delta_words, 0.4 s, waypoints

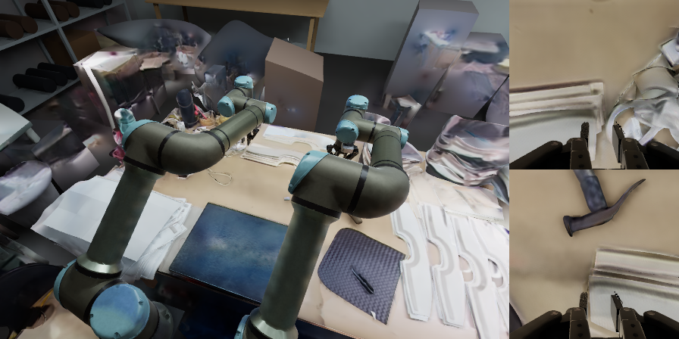R 380 798 812, 0 100 0, -98 0 19, 28. L -43 795 963, 0 100 0, -89 0 45, 28. Camera 866, 0 72 69, 100 0 0

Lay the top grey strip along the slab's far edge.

R right 11 down 31 away 4 tipaway 0 open 1 L right 7 down 32 away 7 cw 1 open 1
